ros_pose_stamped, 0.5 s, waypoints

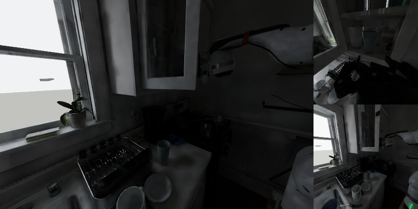R 603 -26 577, 84 51 -18, 52 -86 0, 87. Camera 165 547 551, 72 -66 -23, -68 -73 -3
pose: {position: {x: 0.6031, y: -0.0261, z: 0.5768}, orientation: {x: -0.740, y: -0.205, z: -0.617, w: 0.172}}
gripper: {position: 0.0871}

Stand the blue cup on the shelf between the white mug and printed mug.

finished: true
